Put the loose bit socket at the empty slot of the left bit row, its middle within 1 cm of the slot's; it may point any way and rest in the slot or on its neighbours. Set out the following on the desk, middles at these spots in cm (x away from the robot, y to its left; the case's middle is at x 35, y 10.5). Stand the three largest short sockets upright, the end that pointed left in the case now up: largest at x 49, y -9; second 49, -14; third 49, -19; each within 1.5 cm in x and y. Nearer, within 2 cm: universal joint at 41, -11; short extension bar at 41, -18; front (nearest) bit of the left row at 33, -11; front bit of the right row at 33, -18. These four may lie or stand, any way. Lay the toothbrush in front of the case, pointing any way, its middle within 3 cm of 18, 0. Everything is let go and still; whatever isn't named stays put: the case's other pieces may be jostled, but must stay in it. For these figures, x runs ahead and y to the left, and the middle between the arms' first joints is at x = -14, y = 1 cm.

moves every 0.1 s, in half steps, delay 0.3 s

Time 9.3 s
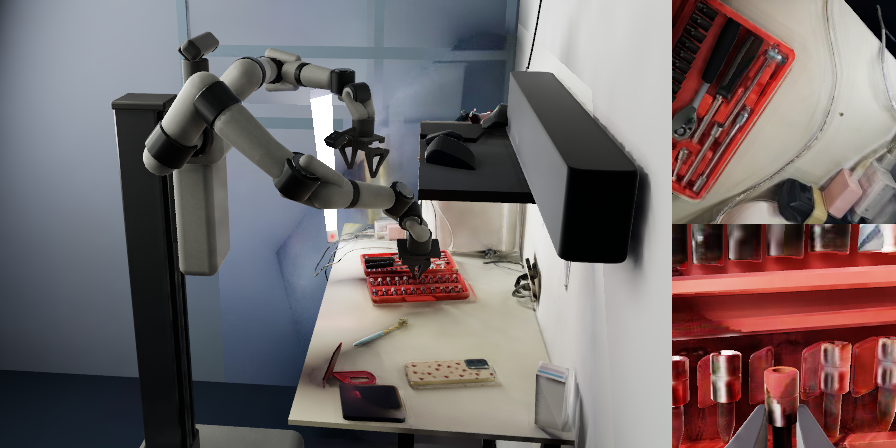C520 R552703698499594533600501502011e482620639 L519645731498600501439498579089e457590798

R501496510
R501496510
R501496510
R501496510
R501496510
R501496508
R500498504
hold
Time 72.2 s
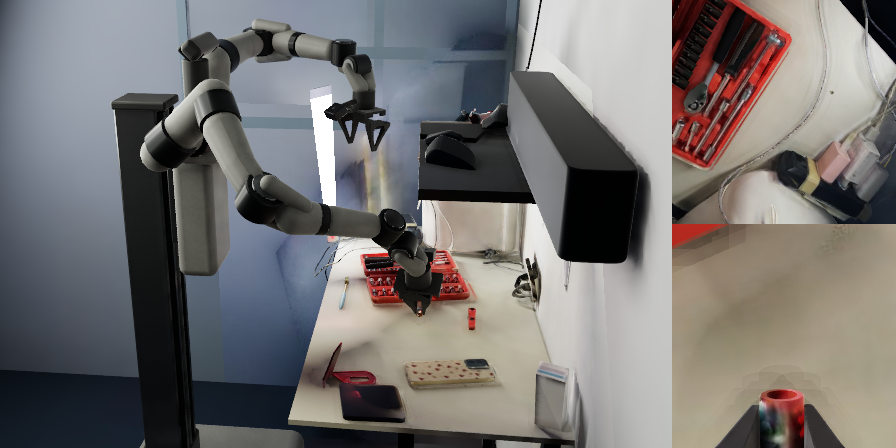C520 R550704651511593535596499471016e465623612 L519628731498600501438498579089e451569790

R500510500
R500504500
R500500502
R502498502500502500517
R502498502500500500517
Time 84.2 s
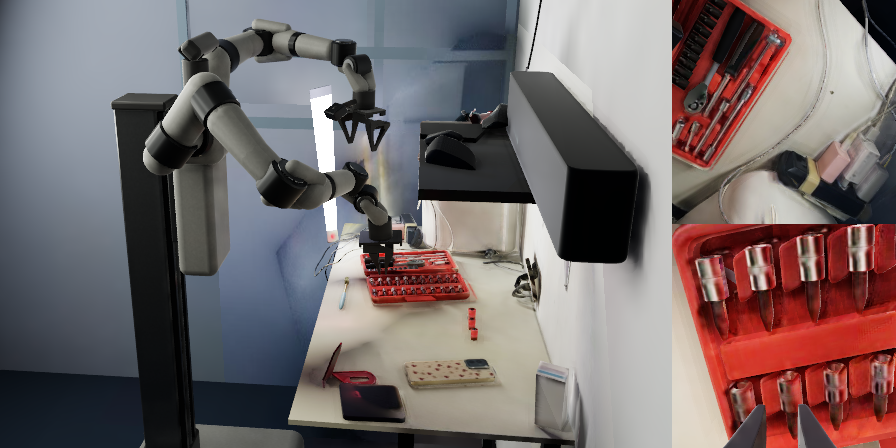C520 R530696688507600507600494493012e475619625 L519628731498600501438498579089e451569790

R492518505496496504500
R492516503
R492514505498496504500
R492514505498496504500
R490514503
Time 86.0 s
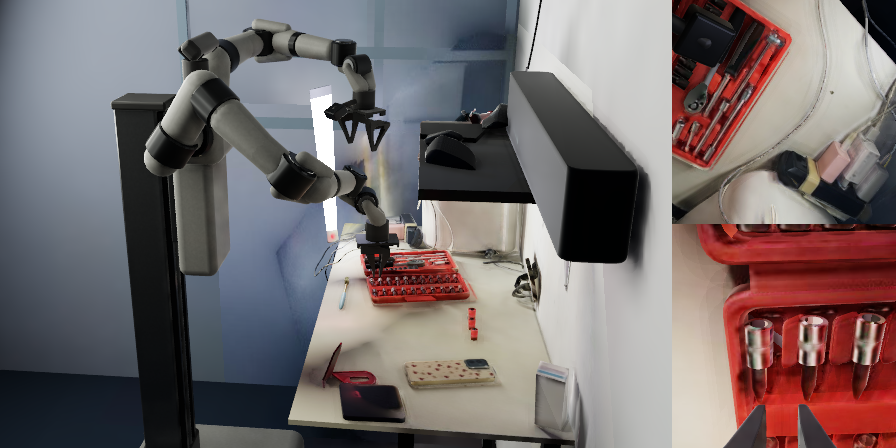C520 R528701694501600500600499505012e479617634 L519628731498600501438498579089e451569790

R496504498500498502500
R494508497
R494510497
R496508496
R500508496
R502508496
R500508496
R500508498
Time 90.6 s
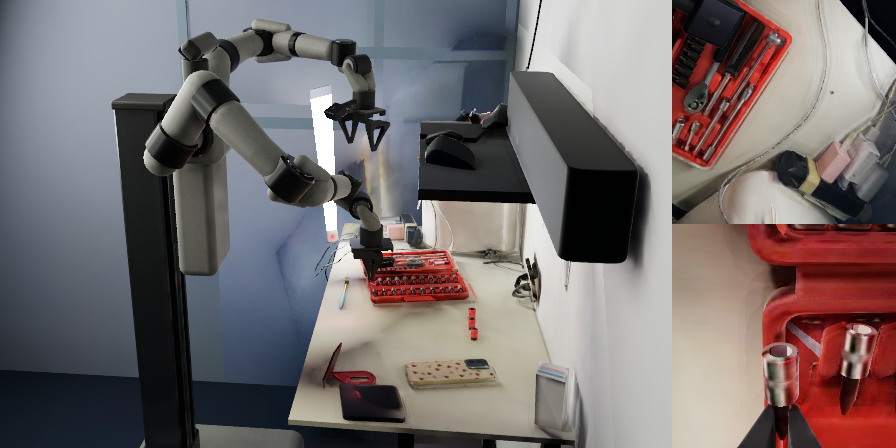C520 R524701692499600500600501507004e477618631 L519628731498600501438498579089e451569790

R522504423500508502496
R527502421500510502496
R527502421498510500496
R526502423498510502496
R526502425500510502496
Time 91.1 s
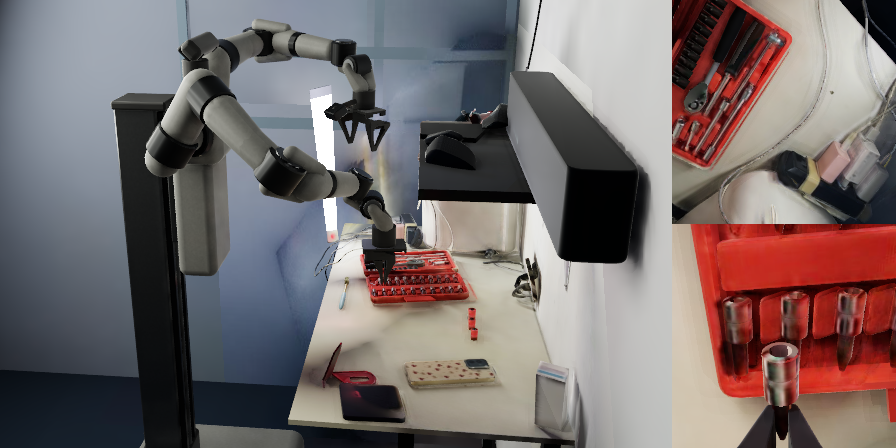C520 R531697675501600501600499501004e474612622 L519628731498600501438498579089e451569790

R526500427500510500496
R513502450498506500496
R506516467498504502496
R507526475
R509528475500504500496
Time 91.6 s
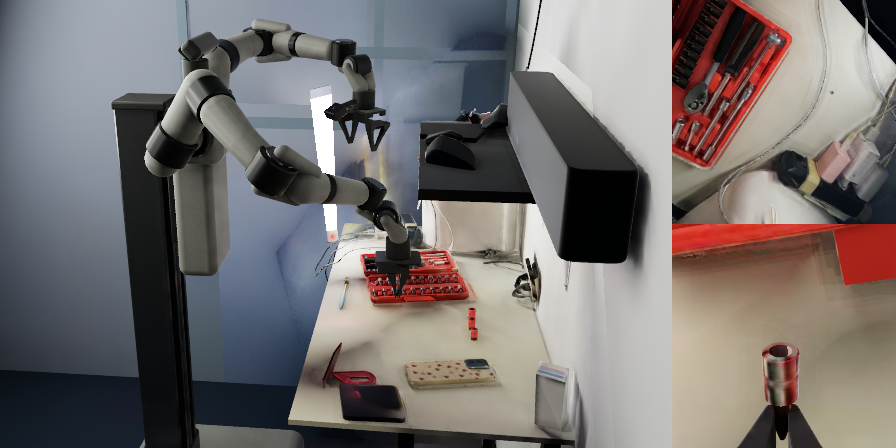C520 R537698658501600500600499495004e470610617 L519628731498600501438498579089e451569790

R510520483
R513512489
R513510491
R511504495
R510504499
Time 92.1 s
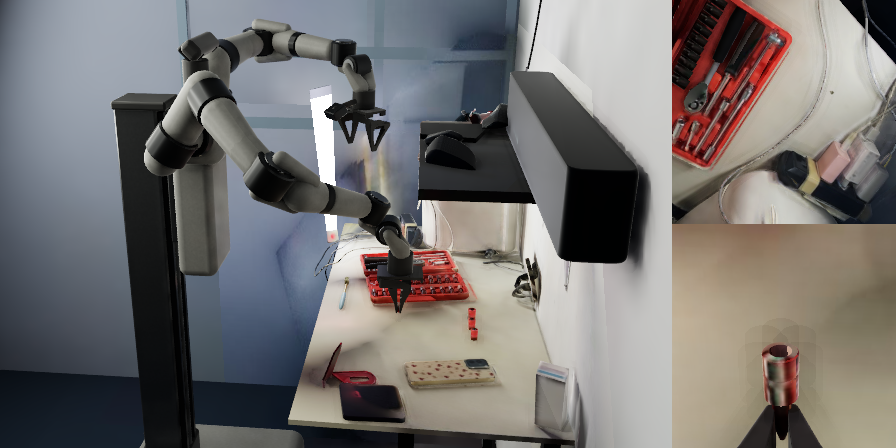C520 R538705652499600500600501493004e469613616 L519628731498600501438498579089e451569790

R510504501
R508506501
R506508503
R508508501
R508502501
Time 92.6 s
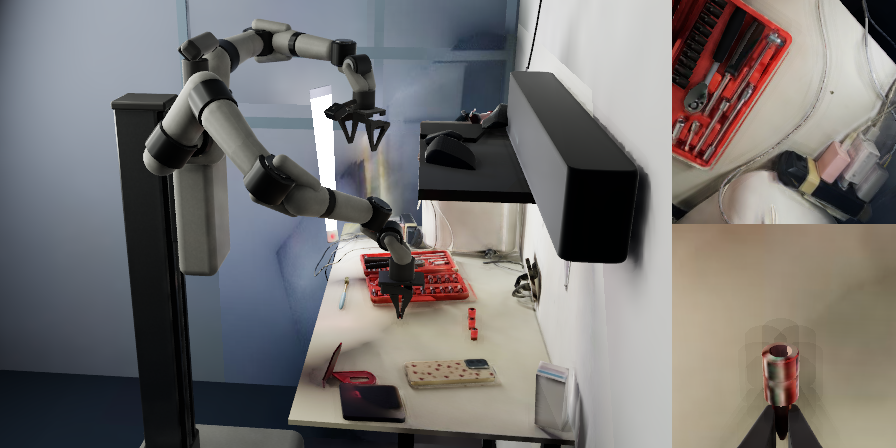C520 R538707650499600500600501493004e469614616 L519628731498600501438498579089e451569790

R510496501
R510494501
R510494501
R510494501
R508494501
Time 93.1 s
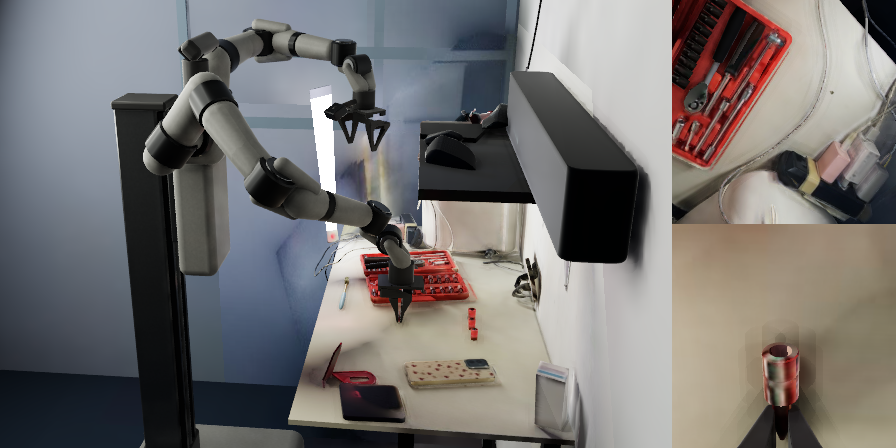C520 R538709651499600500600501493004e470616617 L519628731498600501438498579089e451569790

R508494499
R510494501
R508494501
R508494501
R508494501
R508494499
R508494499
R508494499
R508496499
R506496499
R506496501
R506496501
R506496501
R506496499
R506496499
R504496500
R504496500
R504496500
R504498500
R504498500
R504498500500502500519
R504498500500502500519
R502498500500502500514
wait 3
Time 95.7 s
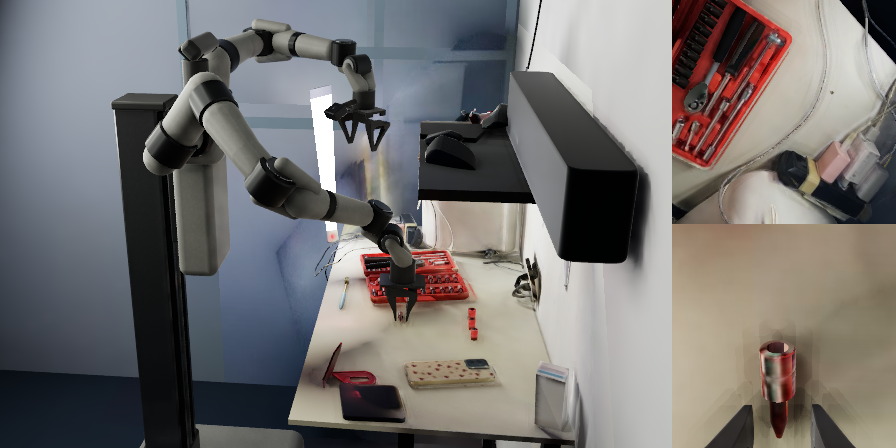C520 R539709651500600500600500493021e470616617 L519628731498600501438498579089e451569790

hold
R502480500
R500460500
R490436519500496500491
R480422536500494500491
R470450554500492502495
R466482558500490502500
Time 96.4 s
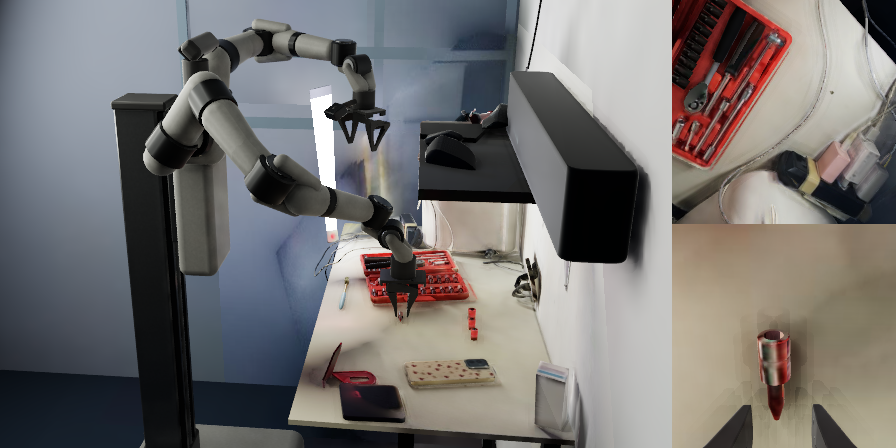C520 R540704652501600500600499492020e470614617 L519628731498600501438498579089e451569790

R462502558498490504500
R463502568500488502500
R473498565502490500500
R480498553502492500500
R482498540500494500500
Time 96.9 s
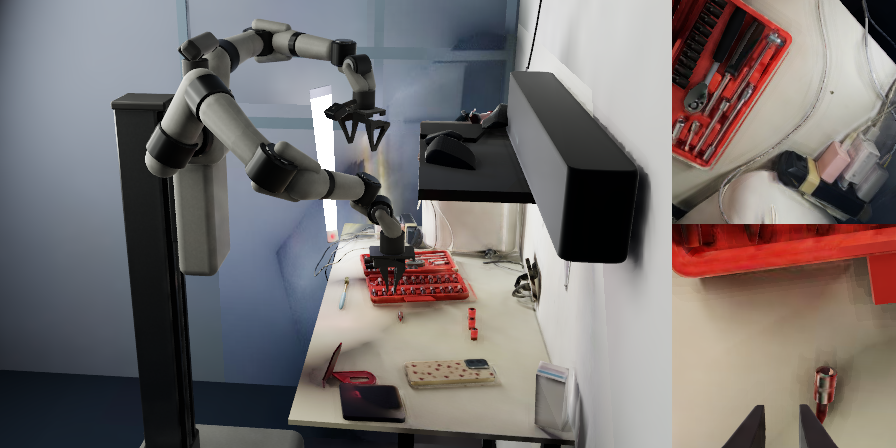C520 R533696664500600499600500498012e471609617 L519628731498600501438498579089e451569790

R485498530
R490506521
R495514513500496500500
R493518509
R493518507
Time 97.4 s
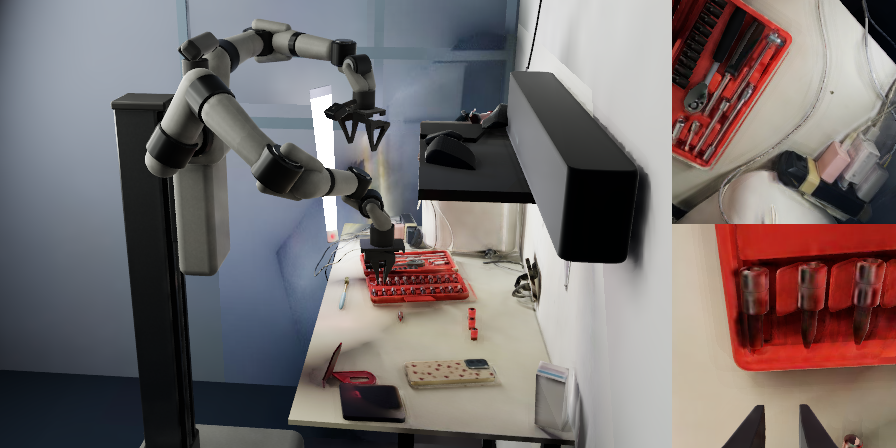C520 R529696674500600500600500503012e473610620 L519628731498600501438498579089e451569790

R496516502
R496516504
R496514504
R494516505
R496512502
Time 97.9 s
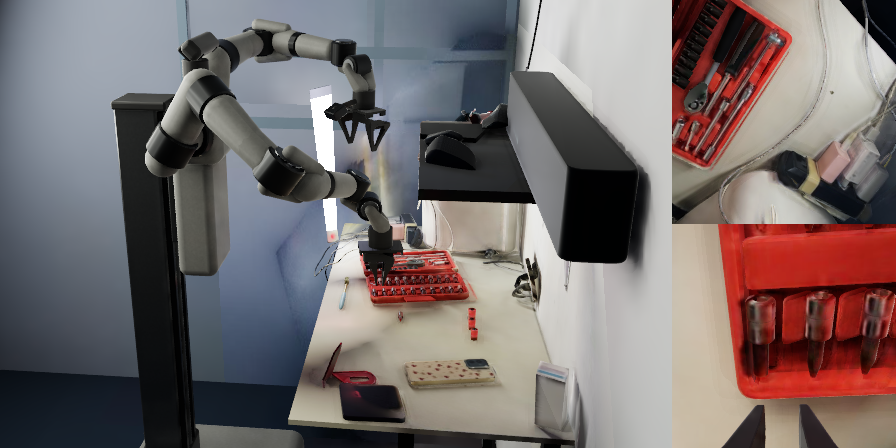C520 R528698677500600500600500504012e473612622 L519628731498600501438498579089e451569790

R498506500
hold
hold
hold
hold
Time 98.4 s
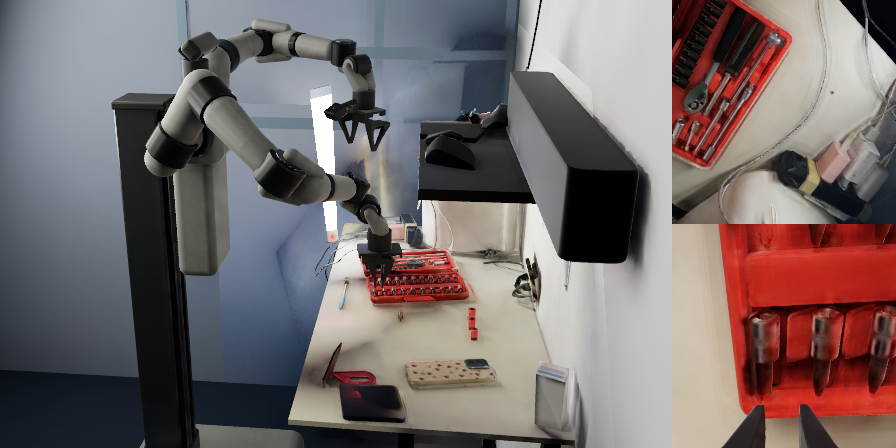C520 R528700677500600500600500504012e474613622 L519628731498600501438498579089e451569790

hold
R496506500
R496510502500498500500
R494512503
R494512503
R496512502
R496510500
R494508501
R494506501
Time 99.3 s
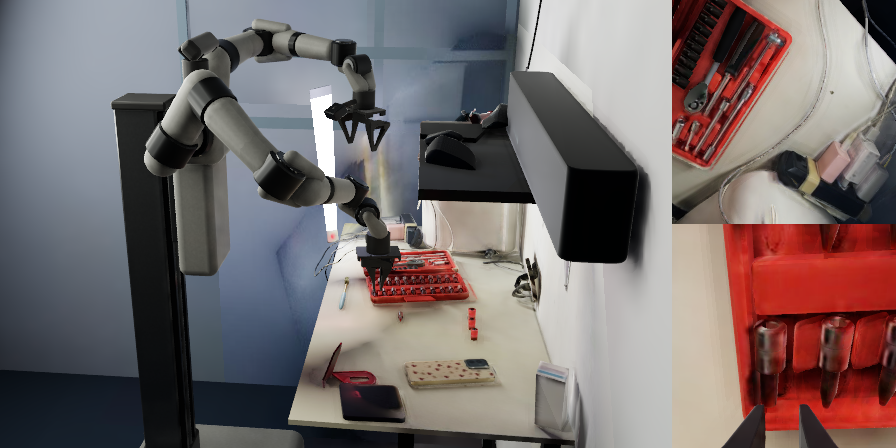C520 R527702677500600500600500505012e474614623 L519628731498600501438498579089e451569790

R494506501
R492506499
R492506499
R492504499
R492502497
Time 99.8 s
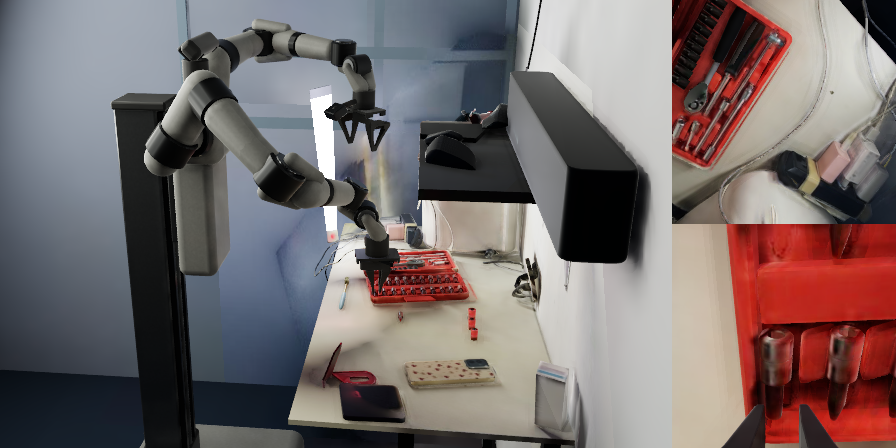C520 R526704678500600500600500505012e473615623 L519628731498600501438498579089e451569790

R494504499
R496506498
R496508498
R496508498
R496510498
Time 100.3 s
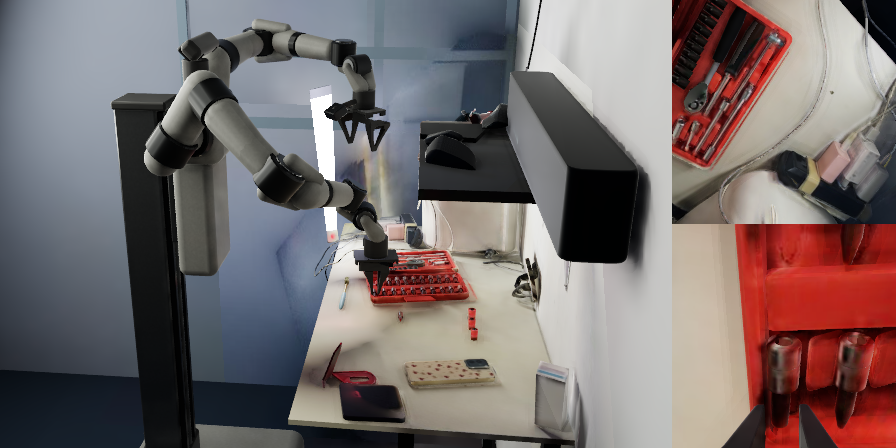C520 R526705678500600500600500505012e473615623 L519628731498600501438498579089e451569790

R496512498
R496508498
R496504502
R494504503
R494504503
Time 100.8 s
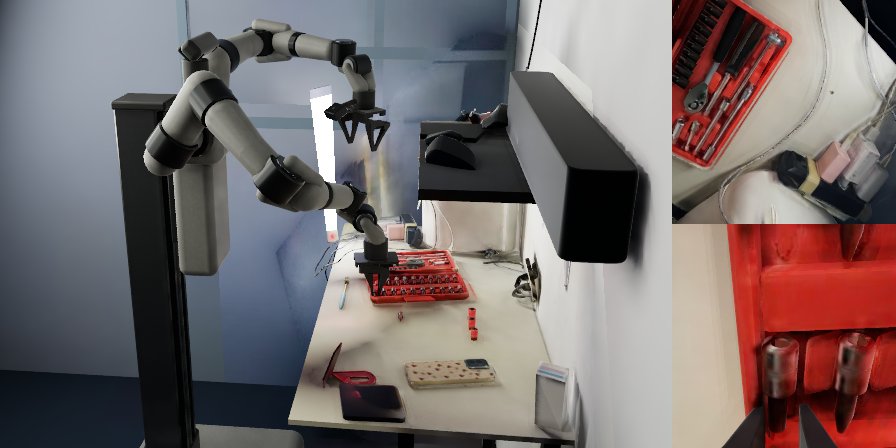C520 R526706677501600499600499505012e473616623 L519628731498600501438498579089e451569790

R494502503
R494502503
R494504501
R494502503
R494502503
R494502503
R494502501
R494502503
R496504500
R496502500
R496502500
R496502502
R496502500
R496502500
R496502502
R496502500
R496502500
R496502500
R496502500
R496502500
R496502500
R496504502
R498506502
R498506500500498500487
R496504500500498500487
R500502498
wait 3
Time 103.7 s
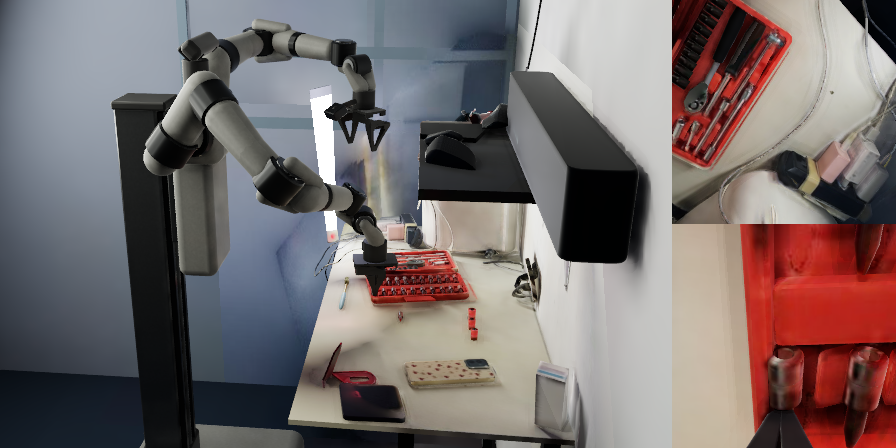C520 R525707678500600500600500506002e473617623 L519628731498600501438498579089e451569790

hold
R500484498
R498470498
R505446473500504500496
R517428450500506500496
R526452425498508498496
R529482420498508498496
R520502423498508502496
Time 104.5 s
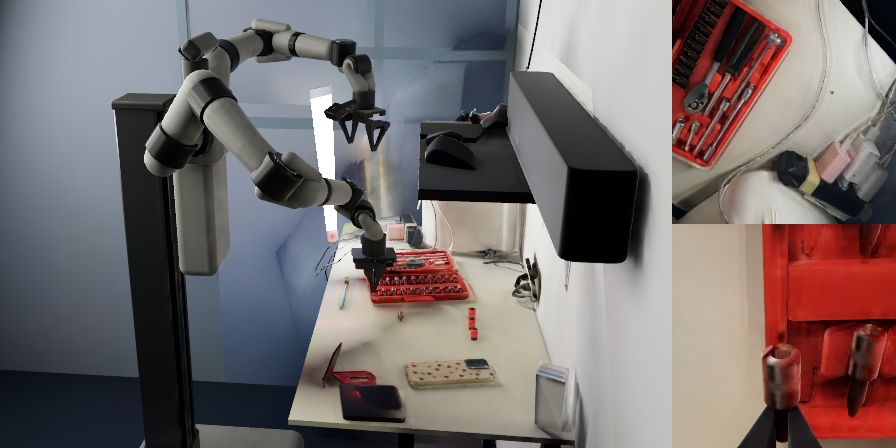C520 R525701676499600501600501506004e472613620 L519628731498600501438498579089e451569790

R509504451498506502496
R514500448498508500496
R520500441500508502496
R523500421500510502496
R512502440498508500496
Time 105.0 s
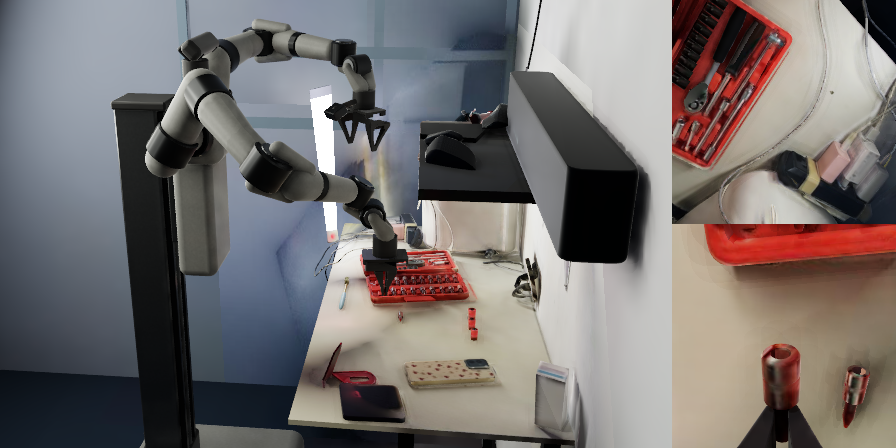C520 R530697661501600500600499502004e468608614 L519628731498600501438498579089e451569790

R508502449498506502496
R518502444500506500496
R524500429500508500496
R514500440498508500496
R506516461
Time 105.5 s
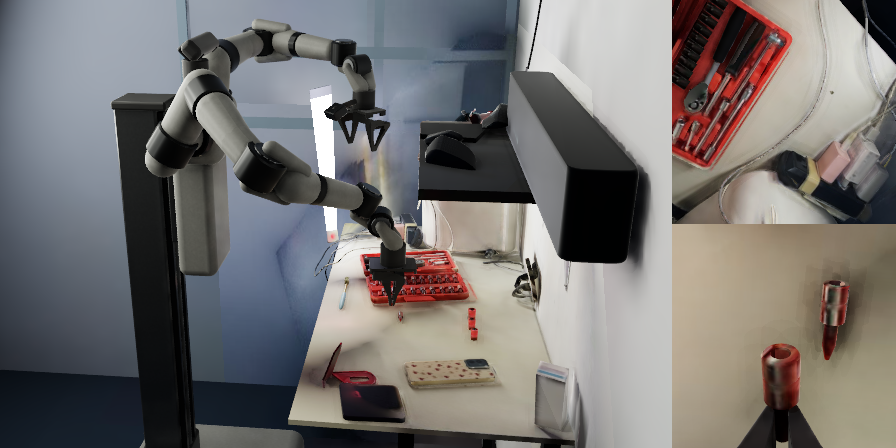C520 R534698648500600500600500498004e465607611 L519628731498600501438498579089e451569790

R505526475500502502496
R507528475
R510520481500504500496
R511514489
R511510493
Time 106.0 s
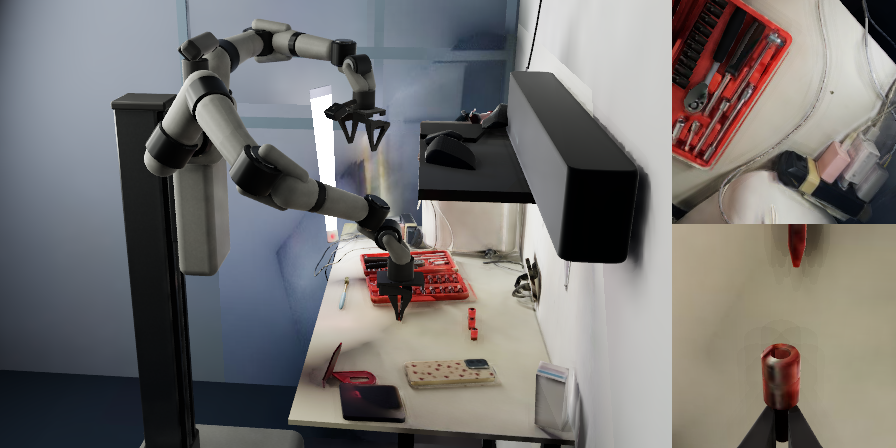C520 R537702636499600500600501493004e464608609 L519628731498600501438498579089e451569790

R510506495
R508504499
R508506501
R508508501
R508508501
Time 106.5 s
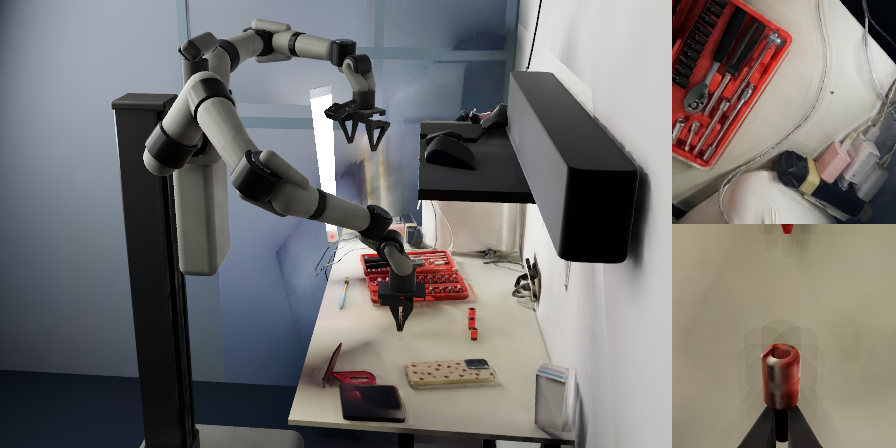C520 R537706633499600500600501492004e464611610 L519628731498600501438498579089e451569790

R508508501
R508504501
R506500501
R508496501
R510494501
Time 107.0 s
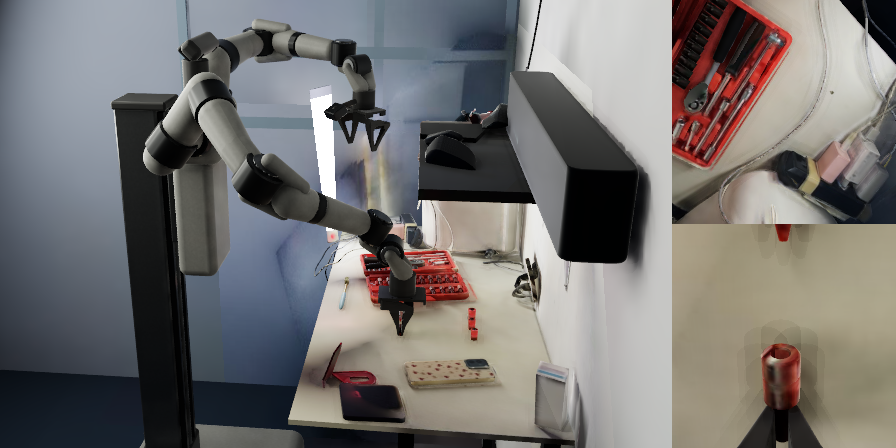C520 R537709633499600500600501492004e464612610 L519628731498600501438498579089e451569790

R508494501
R508494499
R508494499
R508494499
R508494499
R508494499
R506496499
R504498500
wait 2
R502500500500500498519 L507506473507492493500
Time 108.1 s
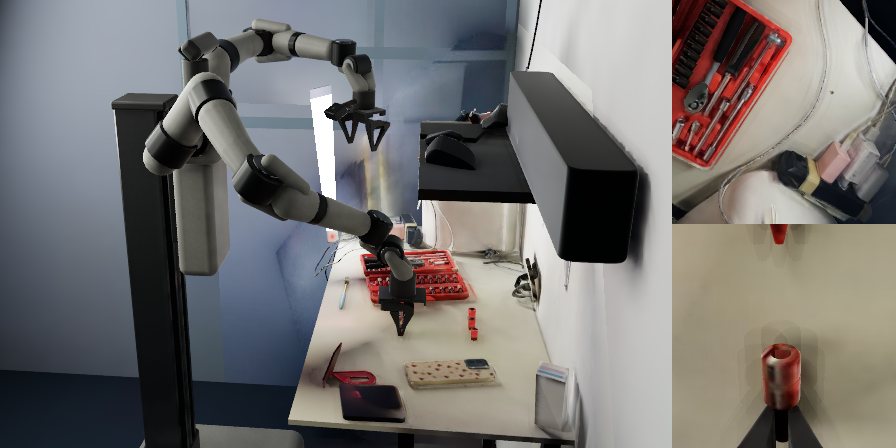C520 R537709633499600500600501492005e465613610 L519628731498600501438498579089e452569790

R502500500500500498519 L514512444515484488500
R500498502500500500514 L508512431515488488500
R500482500 L508508431515488486500
R498466502 L513510434519484486500e554480440
R498462500 L509510437517488488500e547476434
R483450492 L513504434515488486500
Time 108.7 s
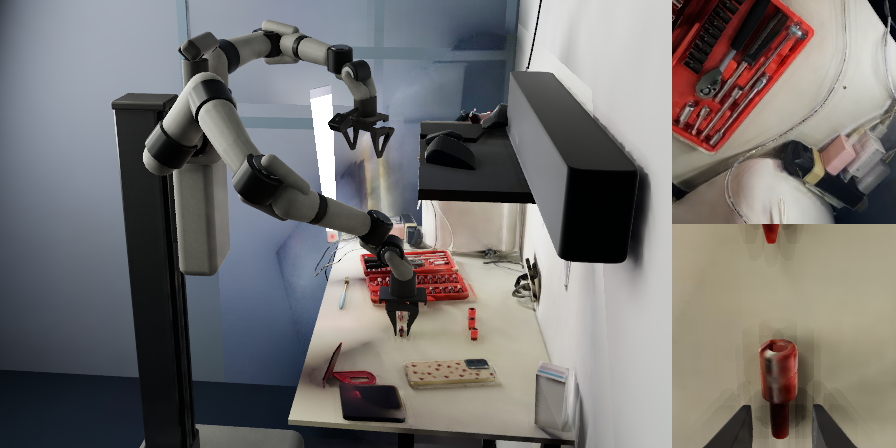C520 R538709633500600500600500492022e464612610 L522630722505599510430497571089e459569785

R462442486502504504500 L521504435514484482500
R460438480 L515516434515484486500
R451450471502504502500 L515524434509484489500e540482407
R435464473506502501500 L521526435505482487500e532484404
R426470470506504501500 L527524435502480486500
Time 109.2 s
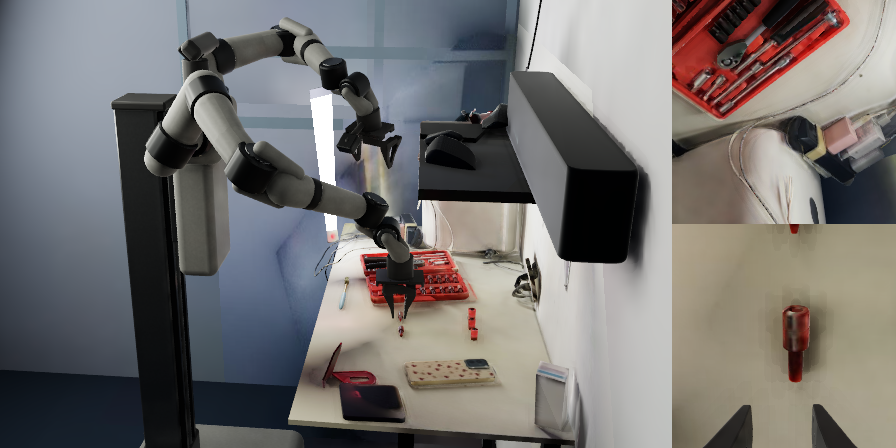C520 R536697634501600502600499492022e460605607 L526633707514596525419497559089e471566769

R451482475 L515516452501490492500
R458478481504502500500 L514528460497490492500
R446472486508500499500 L526540463493480489500e524520447
R431466475508502501500 L529550453491480491500e529530438
R453478473 L512532464495490494500
